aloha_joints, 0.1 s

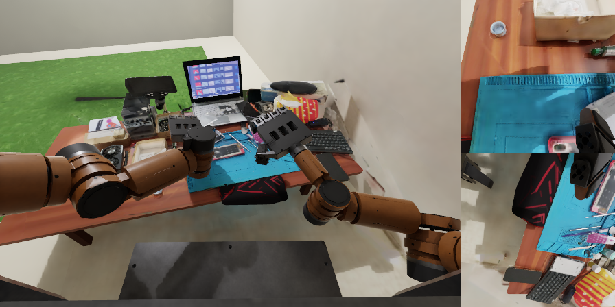R joints 124 -89 34 79 -66 -55 -107, 621 -129 150, 25 1 -97, -95 20 -24, 95, tips -94 -63 158, -136 -162 150, -112 -183 149, -37 -90 43, -19 -109 35. L joints -142 -110 -81 26 90 -63 92, 748 163 43, 2 2 -100, 60 80 3, 82, tips -94 68 154, -127 153 152, -101 171 150, -37 90 43, -18 109 35. Torso joints 26. Base. Camera 95 -1 675, 68 0 -73, -1 -100 0
[-2.481, -1.919, -1.412, 0.454, 1.575, -1.098, 1.599, 0.55, -0.094, 0.068, 0.154, -0.127, 0.153, 0.152, -0.101, 0.171, 0.150, -0.037, 0.090, 0.043, -0.018, 0.109, 0.035, 2.170, -1.547, 0.593, 1.380, -1.150, -0.966, -1.862, 0.63, -0.094, -0.063, 0.158, -0.136, -0.162, 0.150, -0.112, -0.183, 0.149, -0.037, -0.090, 0.043, -0.019, -0.109, 0.035, 0.026, 0.000, 0.000, 0.000]

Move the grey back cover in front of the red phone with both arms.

[-2.479, -1.918, -1.405, 0.454, 1.573, -1.094, 1.598, 0.54, -0.094, 0.068, 0.154, -0.127, 0.154, 0.151, -0.101, 0.171, 0.150, -0.037, 0.091, 0.042, -0.018, 0.109, 0.035, 2.170, -1.547, 0.593, 1.380, -1.150, -0.966, -1.862, 0.63, -0.093, -0.063, 0.158, -0.135, -0.162, 0.151, -0.112, -0.184, 0.149, -0.038, -0.091, 0.042, -0.019, -0.109, 0.035, 0.026, 0.000, 0.000, -0.001]
